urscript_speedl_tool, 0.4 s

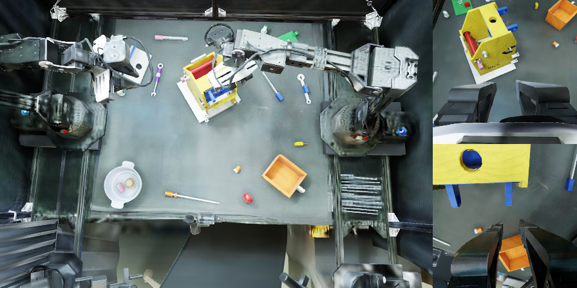R 62 821 325, 1 100 -1, 87 -1 50, 15. L -200 743 309, 64 77 7, 10 1 -99, 21. Camera 1064, 1 98 19, 100 -1 0

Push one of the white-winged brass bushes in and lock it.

speedl(in_tool([0.051, 0.066, -0.032, -0.16, 0.04, -0.25]), a=5) # right
rq_move(1) # right
speedl(in_tool([0.000, 0.000, 0.000, 0.00, 0.00, 0.00]), a=5) # left
rq_move(173) # left
